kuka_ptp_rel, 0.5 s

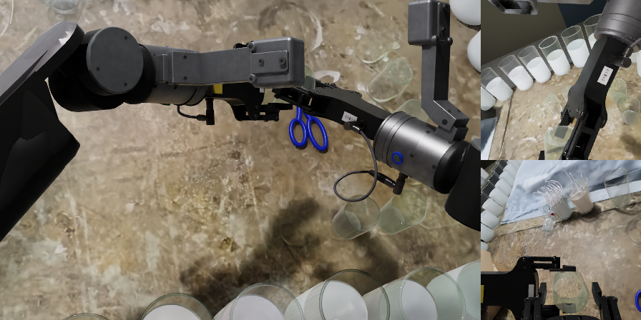R joints 8 90 -31 -115 114 11 -4, 466 -264 216, 71 45 -54, 15 -85 -50, 61. L joints -47 -2 52 -68 4 16 -49, 476 -248 201, 15 -85 -51, -92 6 -38, 46. Camera 142 2 864, 33 -25 -91, -17 -96 21

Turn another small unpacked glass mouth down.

R: PTP_REL {A1 0.04, A2 0.26, A3 -0.17, A4 0.04, A5 0.04, A6 -0.10, A7 0.21}
R: GRIP(61.2)
L: PTP_REL {A1 -0.16, A2 0.10, A3 0.30, A4 0.00, A5 -0.41, A6 0.01, A7 0.20}
L: GRIP(0.7)
